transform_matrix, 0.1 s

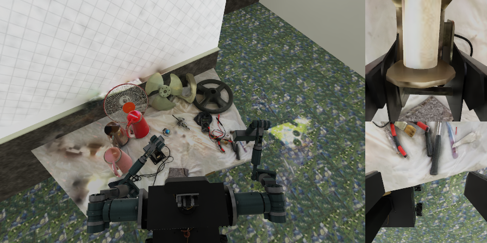R 435 -415 244, 3 1 -100, -2 -100 -1, 80. L 446 212 148, 12 11 -99, 61 -79 -1, 49. Camera -84 17 1506, 49 -2 -87, -5 -100 -1
right matrix: 0.999 -0.022 0.031 0.435 -0.023 -1.000 0.014 -0.415 0.031 -0.014 -0.999 0.244; gripper: 0.080
left matrix: 0.780 0.614 0.124 0.446 0.604 -0.789 0.113 0.212 0.167 -0.013 -0.986 0.148; gripper: 0.049

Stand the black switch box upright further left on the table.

right matrix: 0.999 -0.020 0.032 0.435 -0.021 -1.000 0.014 -0.415 0.031 -0.015 -0.999 0.244
left matrix: 0.781 0.612 0.125 0.446 0.602 -0.791 0.113 0.213 0.168 -0.013 -0.986 0.145; gripper: 0.039
